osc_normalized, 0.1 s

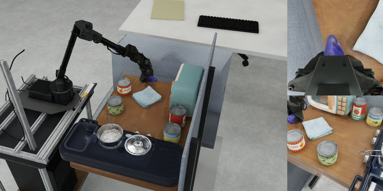R 333 221 46, 13 40 -91, -22 -88 -42, 36. Camera 658 -913 956, -22 72 -66, 96 29 0

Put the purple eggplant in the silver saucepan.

[0.001, 0.001, -0.003, 0.000, 0.000, 0.000, 1.00]
